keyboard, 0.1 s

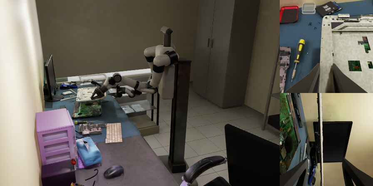R -253 674 1899, -100 -1 -8, 1 -100 0, 51. L -359 674 1739, -78 61 -14, -18 0 98, 19. Base. Camera 836, 0 34 94, 100 0 0

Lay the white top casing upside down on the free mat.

R> x1 L> a1 r1 x18
